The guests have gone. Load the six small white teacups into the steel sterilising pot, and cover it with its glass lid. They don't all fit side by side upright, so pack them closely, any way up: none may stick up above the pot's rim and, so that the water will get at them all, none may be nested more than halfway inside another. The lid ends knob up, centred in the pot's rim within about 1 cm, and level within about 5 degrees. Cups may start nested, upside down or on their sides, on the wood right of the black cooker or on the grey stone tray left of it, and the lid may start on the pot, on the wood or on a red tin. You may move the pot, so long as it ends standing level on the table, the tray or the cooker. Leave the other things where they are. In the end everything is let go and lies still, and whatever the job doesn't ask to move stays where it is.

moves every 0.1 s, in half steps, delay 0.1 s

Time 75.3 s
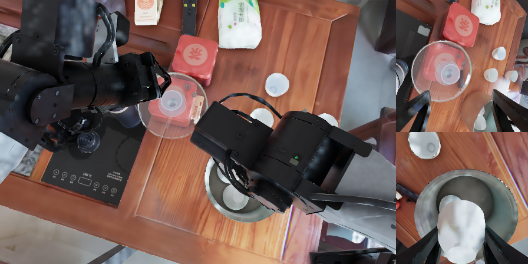C575 R529624266509599509566501425047 L482609298542583536588452506071

R530500487494504485500
R530502487494504485500
R525502487495502486500
R519500489496502491500
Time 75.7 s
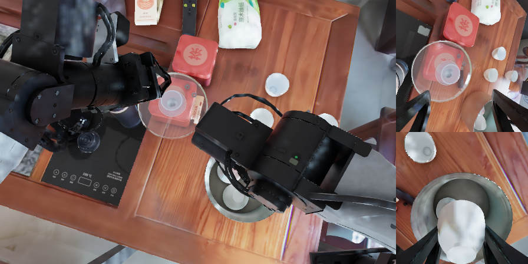C575 R531624265512599508565498424047 L482609298542583536588452506071

R513500494498500494500
R507500495
hold
hold
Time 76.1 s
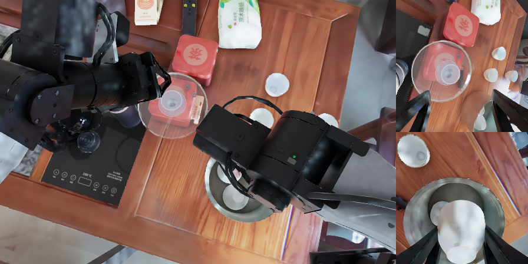C575 R533623265516599507565495424047 L482609298542583536588452506071

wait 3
R501518497496502498500
R504534495494502495500
R505564494494502495500
R505580497495502496500
R498566501
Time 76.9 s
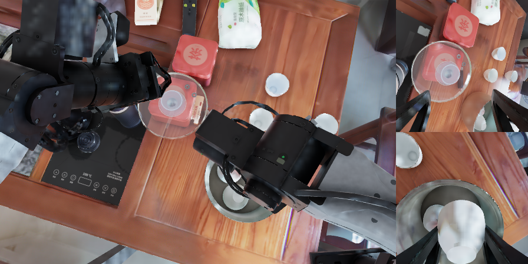C575 R535629263520598504564490424047 L482609298543583536588452506071

R491554508
R490548510502502506500
R494548509
R496544508
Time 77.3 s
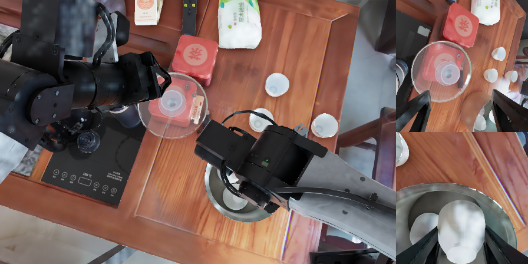C575 R535637263521598504564489424047 L482609298543583536588452506071

R496536508
R496530508
R497528507
R499528506
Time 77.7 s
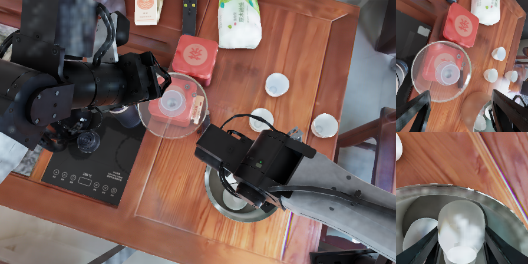C575 R535642263520598504564490424047 L482609298543583536588452506071

R501528504
R501528504
R499522506
R499516506
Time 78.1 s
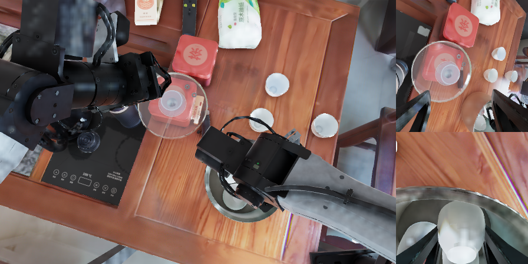C575 R535645263520598504564490424047 L482609298543583536588452506071

R499512506
R501510504
R502508503
R503508501
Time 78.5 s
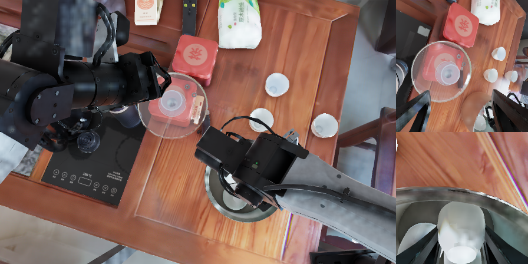C575 R535645263519598504564491424047 L482609298543583536588452506071

R502506499
R500502500
hold
hold
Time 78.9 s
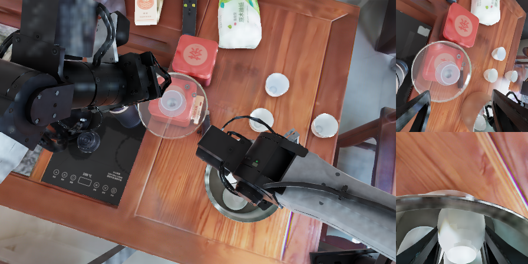C575 R535646264520598504564491423047 L482609298543583536588452506071

hold
hold
R496488498501500502514
R496478498501500502509
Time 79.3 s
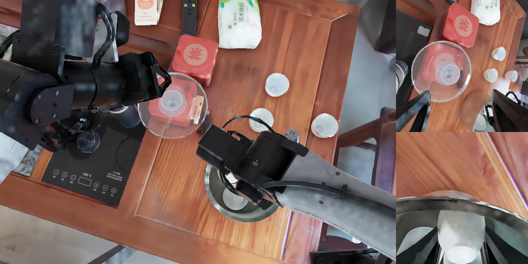C575 R535646264520598504564490424049 L482609298543583536588452506071

R493458497501500502505
R493440497
R491418497501498502500
R495404493
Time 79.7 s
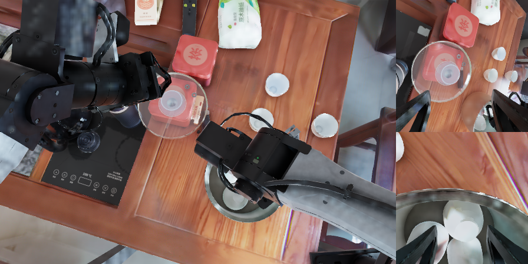C575 R534642265519598504564491424057 L482609298543583536588452506071

R502410506494484502500
R510426518488470504500
R520450532483458504500
R526466548483452504500
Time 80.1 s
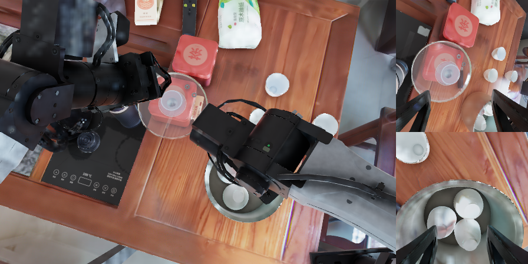C575 R532631268516599504570491429057 L482609298543583536588452506071

R520482554485446506500
R513494557485442506500
R509502555486440507500
R507506556487438509500
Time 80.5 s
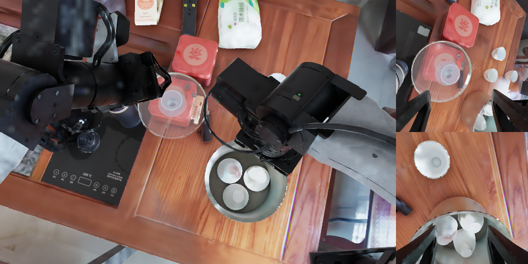C575 R536629277513599500584489446057 L482609298543583536588452506071

R504508555491438511500
R501510558493438515500
R497514558496440515500
R495518559499440516500
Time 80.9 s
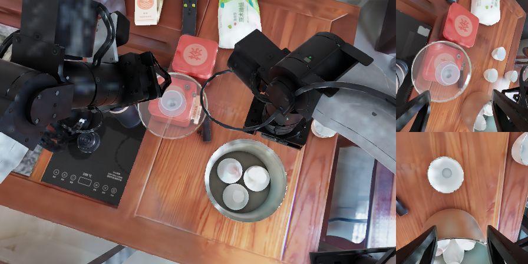C575 R539632286510599496595489471057 L482609298543583536588452506071

R491524555501442516500
R490524548503446515500
R487518538504454512500
R486520529504460512500
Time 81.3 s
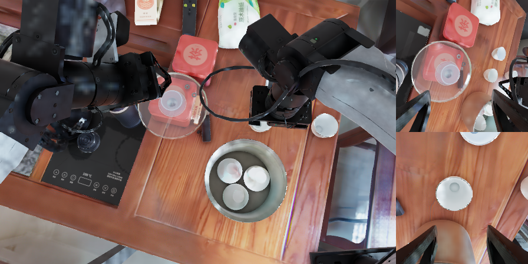C575 R540636293506600496600494496057 L482609298543583536588452506071

R487520524502466511500
R489520520502472511500
R491522516501474509500
R492520510502480506500
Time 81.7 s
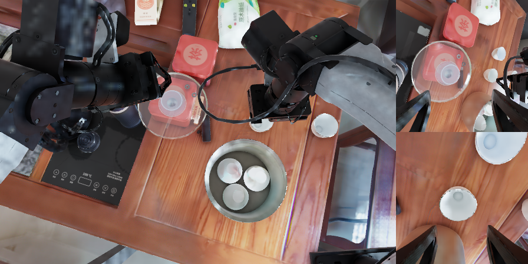C575 R539638296503600497599497512057 L482609298543583536588452506071

R491520508502480506500
R490520507502480506500
R490518507502482506500
R490512507502488506500
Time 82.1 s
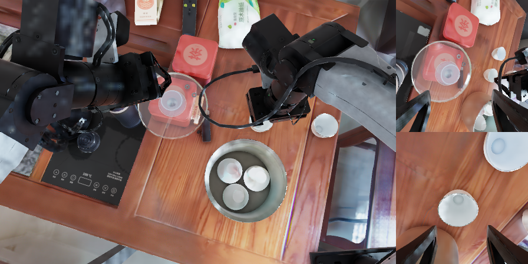C575 R539641296502600498598498522057 L482609298543583536588452506071

R492508506502494506500
R492506506
R493506505
R492504503
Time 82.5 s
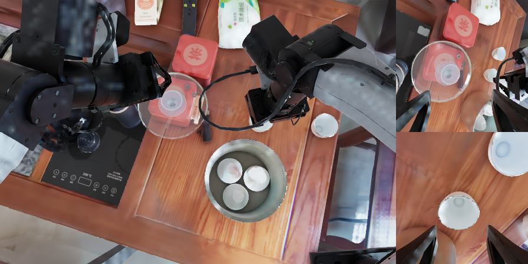C575 R539642296502600498597499525057 L482609298543583536588452506071

R494504502
R496502501
hold
hold
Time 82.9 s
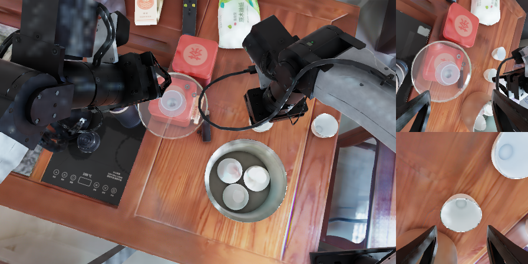C575 R538642297500600498597501525057 L482609298543583536588452506071

hold
hold
hold
R500510500499500498516
R502520499499500498516
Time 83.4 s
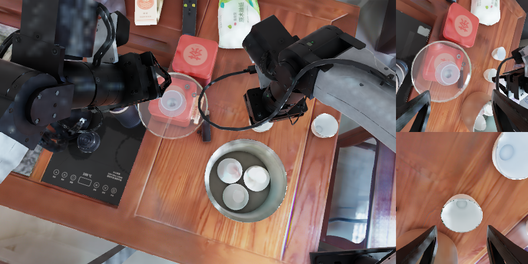C575 R538642297500600498597501525060 L482609298543583536588452506071

R501528497499500498509
R499530498
R497524502
R496518505
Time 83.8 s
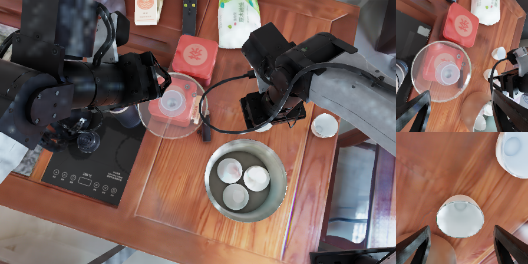C575 R539646296501600497597500525072 L482609298543583536588452506071

R496516505
R497516502
R497518502
R497514499
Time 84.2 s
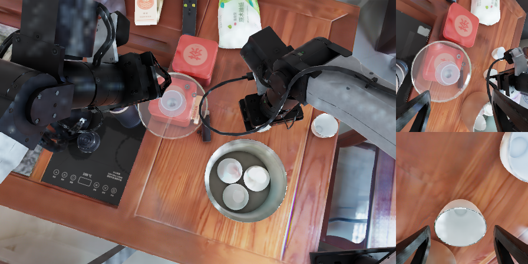C575 R539649296500600497597500525072 L482609298543583536588452506071

R497508502
R497504502
R497502502
hold
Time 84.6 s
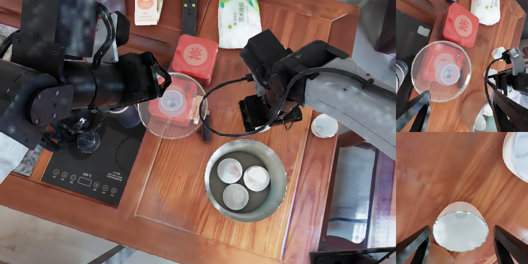C575 R539650296500600498597501525072 L482609298543583536588452506071

hold
hold
hold
hold
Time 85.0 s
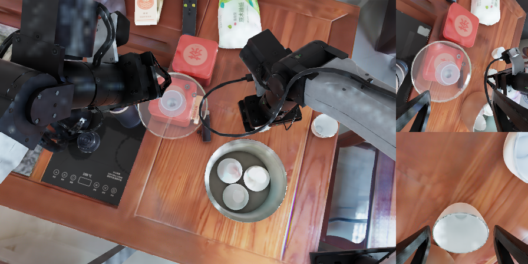C575 R538650296500600498597501525072 L482609298543583536588452506071

hold
R501498502500500500494
R501498502500500500494
R500498500500500500487
R500498500500500500487
R500498500500500500487
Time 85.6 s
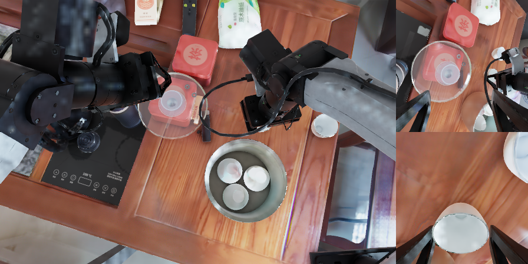C575 R538651296500600498597501525059 L482609298543583536588452506071

R500498500500500500487
R500498500500500500487
R500498500500500500494
R500486500500500500494
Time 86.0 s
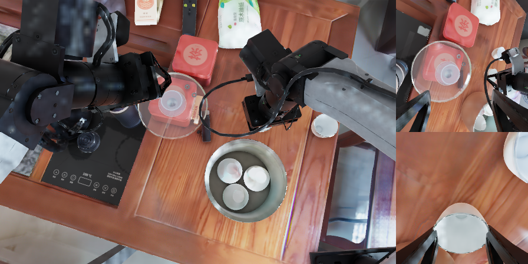C575 R538651296500600498597501525054 L482609298543583536588452506071

R500476500500500500494
R498456501501492502504
R498440501502484503500
R495416496502470503500
